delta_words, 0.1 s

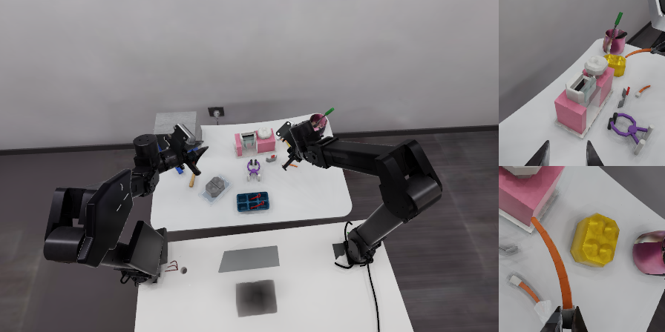R 152 811 491, -8 80 59, 71 -37 60, 8. L -158 725 448, 71 35 61, 65 0 -76, 22. Camera 931, -1 89 46, 100 2 0

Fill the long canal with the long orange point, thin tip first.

R left 22 up 25 away 15 tipaway 10 ccw 17 tipright 12 close 8 L right 0 open 1
